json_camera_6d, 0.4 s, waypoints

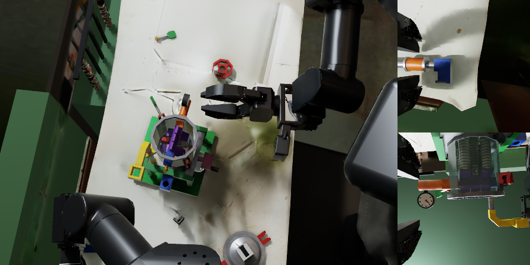R 8 -71 973, -100 -5 4, -2 -35 -94, 62. L -260 244 1061, 0 29 96, -100 3 -1, 35. Camera 1105, 0 -30 -96
{"right": {"position": [0.008, -0.071, 0.973], "rotation": [-0.061, 0.936, -0.348, -0.020, -0.350, -0.937], "gripper": 0.062}, "left": {"position": [-0.260, 0.244, 1.061], "rotation": [0.032, 0.955, -0.294, -0.999, 0.031, -0.009], "gripper": 0.035}}

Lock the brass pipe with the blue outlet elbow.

{"right": {"position": [0.008, -0.071, 0.973], "rotation": [-0.059, 0.936, -0.347, -0.020, -0.349, -0.937], "gripper": 0.063}, "left": {"position": [-0.260, 0.243, 1.062], "rotation": [0.028, 0.955, -0.295, -1.000, 0.027, -0.008], "gripper": 0.032}}
